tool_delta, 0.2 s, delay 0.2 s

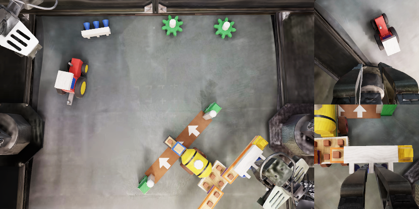R 270 725 -85, -38 86 34, 67 0 74, 8. L -330 623 221, 1 100 0, 82 -1 -57, 27. Camera 861, 0 99 12, 100 1 0

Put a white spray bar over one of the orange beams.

R502498500499499501492 L500500500500500500501
